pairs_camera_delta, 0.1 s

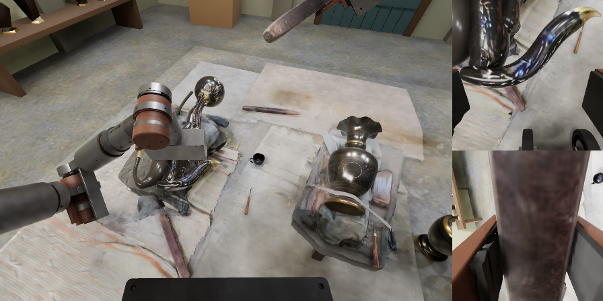R 197 -319 458, -43 7 90, 60 77 22, 32. L -123 32 627, 0 44 90, 100 0 0, 72. Base. Camera 950, 0 -66 -75

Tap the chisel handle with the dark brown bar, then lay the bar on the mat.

R: position x=+0 y=+0 z=+0 grip=-32 | L: position x=+0 y=+0 z=+0 rotation rx=+0.1 ry=+0.1 rz=+0.0 grip=+1 | base forward=+3 left=+7 turn_left=+0.9
